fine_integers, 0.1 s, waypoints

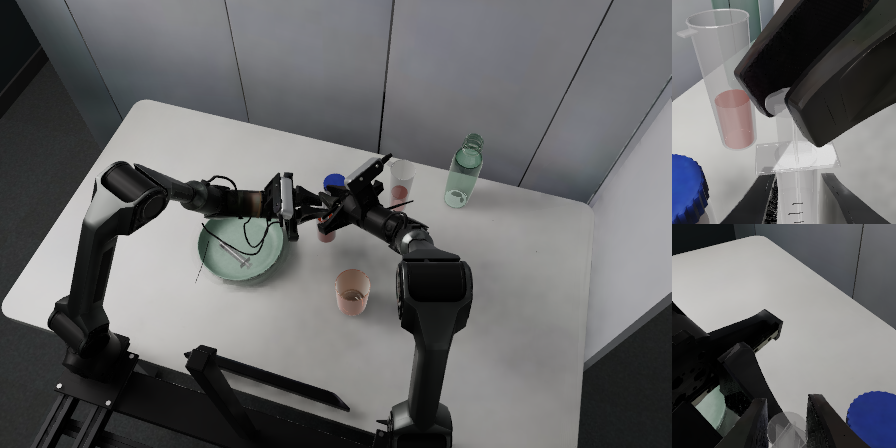R 410 -28 172, 45 83 -34, 87 -49 -6, 17. L 408 -16 121, 39 -89 -26, -91 -41 3, 16. Camera -209 -231 1119, 50 15 -85, 29 -96 0
41043,-2787,17153,-18937,-10469,-12763,1663,40751,-1618,12078,17434,-11093,13117,1564

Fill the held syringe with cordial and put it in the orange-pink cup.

41096,-2681,19033,-18696,-10253,-12900,0,40720,-1508,11126,17619,-11384,13018,0
